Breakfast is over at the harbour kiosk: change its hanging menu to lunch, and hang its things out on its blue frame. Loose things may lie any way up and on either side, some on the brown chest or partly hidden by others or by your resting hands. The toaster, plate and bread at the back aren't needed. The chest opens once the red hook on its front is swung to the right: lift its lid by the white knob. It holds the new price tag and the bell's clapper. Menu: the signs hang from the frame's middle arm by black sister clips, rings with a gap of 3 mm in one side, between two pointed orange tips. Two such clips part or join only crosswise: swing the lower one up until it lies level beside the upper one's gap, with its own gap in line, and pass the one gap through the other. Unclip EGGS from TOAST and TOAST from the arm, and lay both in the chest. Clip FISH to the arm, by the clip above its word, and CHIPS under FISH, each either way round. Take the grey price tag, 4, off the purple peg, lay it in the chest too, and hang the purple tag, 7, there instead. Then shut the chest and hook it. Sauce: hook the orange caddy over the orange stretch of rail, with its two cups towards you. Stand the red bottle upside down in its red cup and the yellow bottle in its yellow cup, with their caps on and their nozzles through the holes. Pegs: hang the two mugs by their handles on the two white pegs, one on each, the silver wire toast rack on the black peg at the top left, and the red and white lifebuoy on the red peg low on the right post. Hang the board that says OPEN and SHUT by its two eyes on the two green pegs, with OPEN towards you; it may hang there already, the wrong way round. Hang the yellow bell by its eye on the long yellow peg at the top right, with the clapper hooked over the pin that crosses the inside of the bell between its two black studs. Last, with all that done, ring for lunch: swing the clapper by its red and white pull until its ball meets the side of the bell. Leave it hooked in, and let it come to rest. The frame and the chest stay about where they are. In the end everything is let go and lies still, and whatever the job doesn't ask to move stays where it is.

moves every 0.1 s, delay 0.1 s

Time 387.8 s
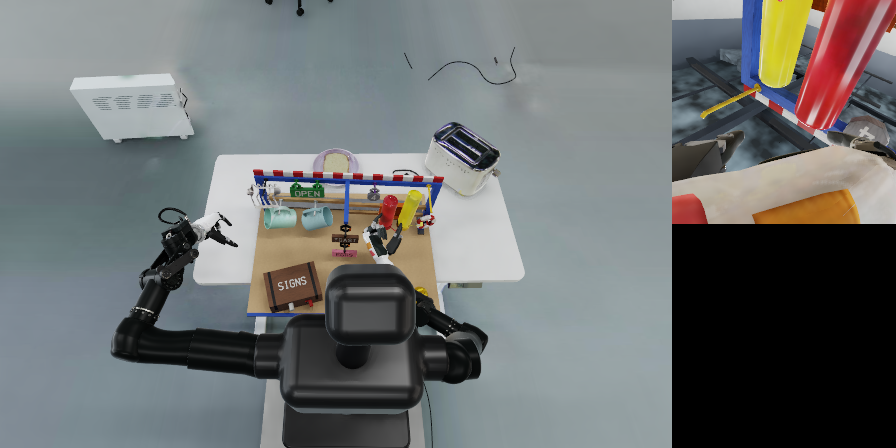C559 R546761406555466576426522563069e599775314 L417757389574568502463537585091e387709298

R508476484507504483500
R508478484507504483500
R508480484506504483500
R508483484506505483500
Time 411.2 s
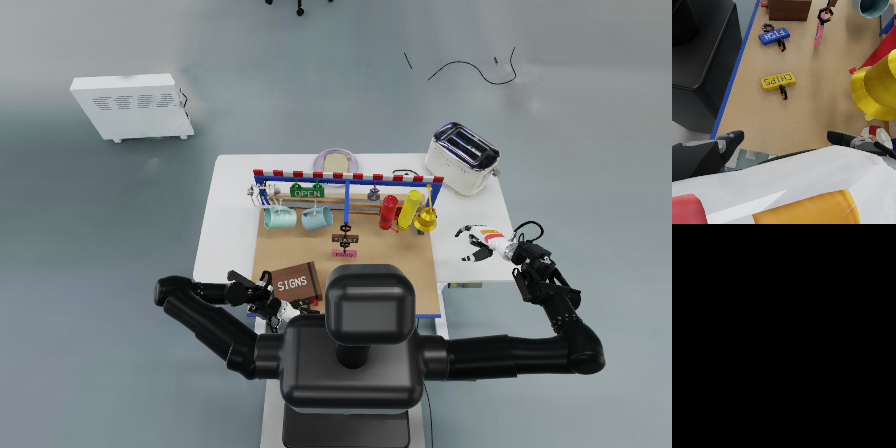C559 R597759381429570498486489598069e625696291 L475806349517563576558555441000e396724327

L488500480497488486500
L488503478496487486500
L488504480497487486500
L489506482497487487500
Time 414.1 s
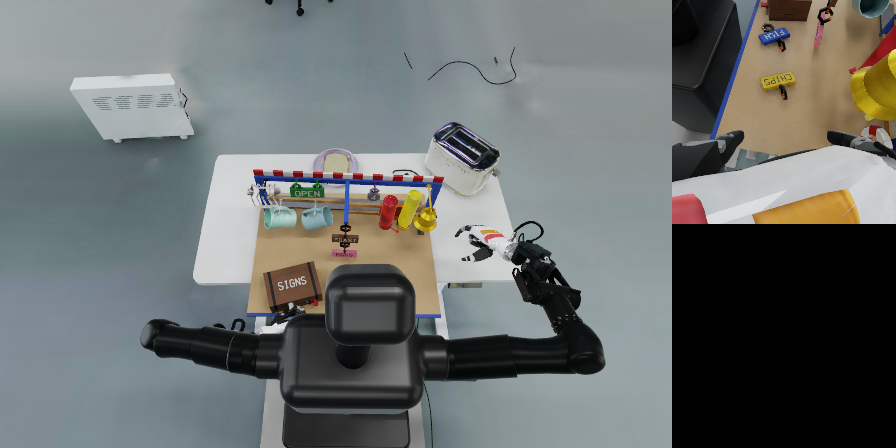C559 R597759381429570498486489598069e625696291 L462813349500559581600502499000e389739306

L498467509509498499500
L497466513511496498500e496489487
L496467515512493498500e497494487
L495470518507492499500
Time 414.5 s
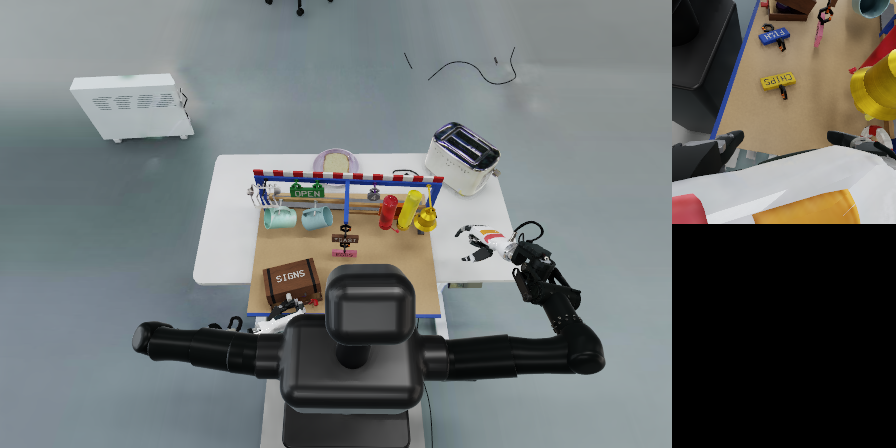C559 R597759381429570498486489598069e625696291 L460798355495546589600500505000e387733303

L495472520503493499500
L494472525504496500500
L494475526504498500500
L493478529503499500500
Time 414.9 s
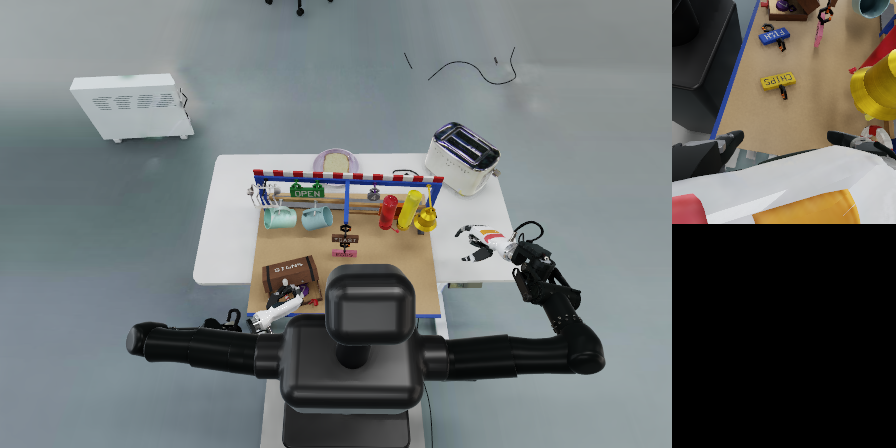C559 R597759381429570498486489598069e625696291 L458789363489543590599499512000e387729302

L493481531
L492485532e500497499
L492489530e500502499
L494493521
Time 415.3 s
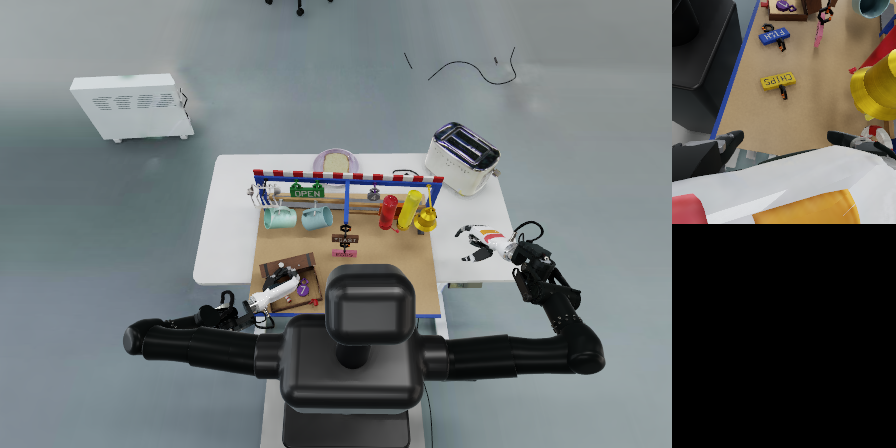C559 R597759381429570498486489598069e625696291 L454782377489541590599499512000e386726303

L496497517
L496498516
L497498514
L498498511
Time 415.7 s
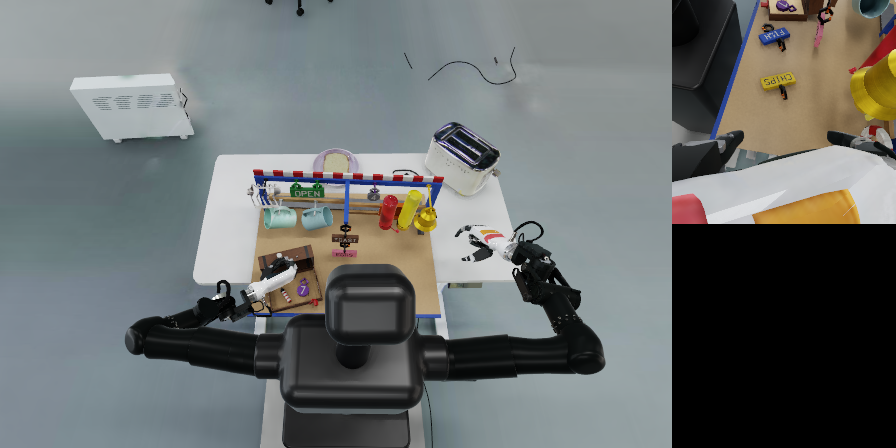C559 R597759381429570498486489598069e625696291 L453781382489541590599499513000e387727304

L498499508
L499499507e500508497
L499500508e500509496
L498501507
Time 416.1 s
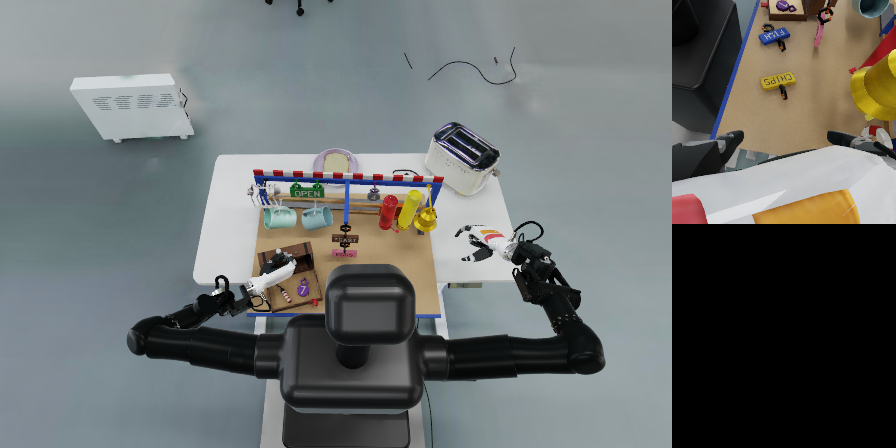C559 R597759381429570498486489598069e625696291 L452781386489541591599499513000e387728304

L498501506
L499500505
L499500503
hold
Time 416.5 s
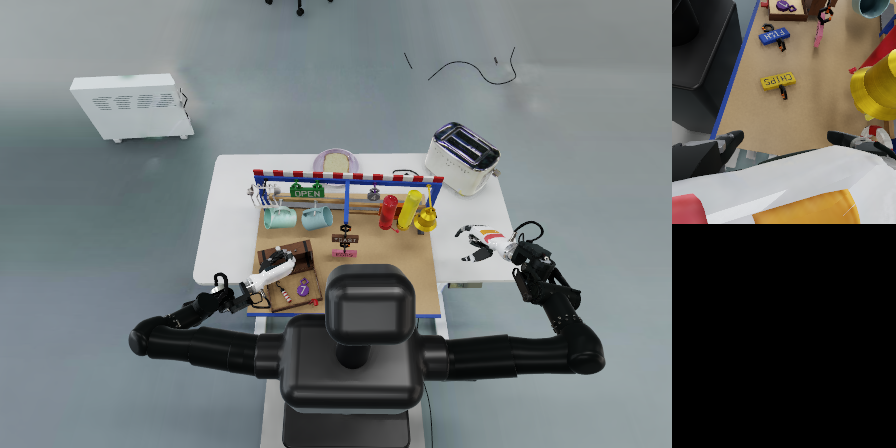C559 R597759381429570498486489598069e625696291 L451781388489541591599499513000e387730304

hold
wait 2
L502495488500500500529
L504491475500500500529
L504494473502503504517
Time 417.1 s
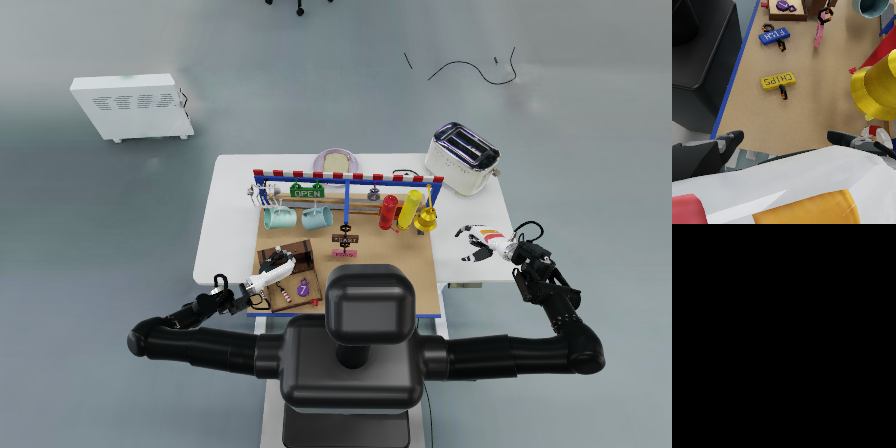C559 R597759381429570498486489598069e625696291 L452779384489540591599499513021e387728303

L503499476505505507505
L501503481507506509500
L501507484509508511500
L500508486510508513500
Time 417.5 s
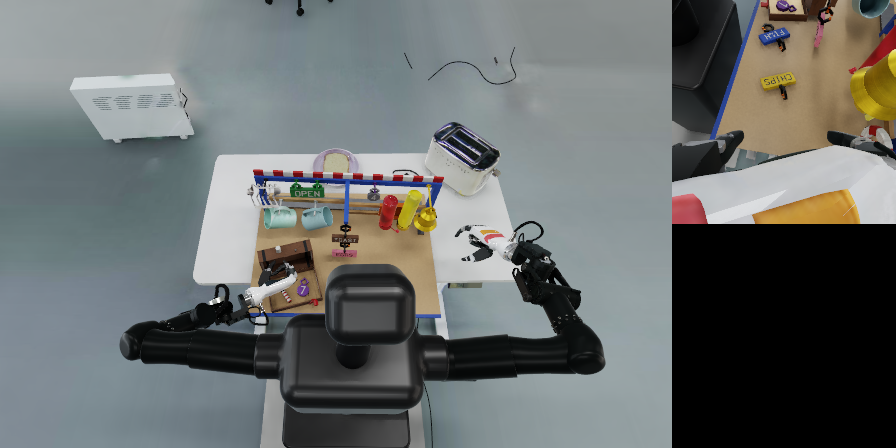C559 R597759381429570498486489598069e625696291 L453779376493530595599509504023e386724300

L498509486510508513500
L498508487510507513500
L497509488510507514500
L497509489510507514500
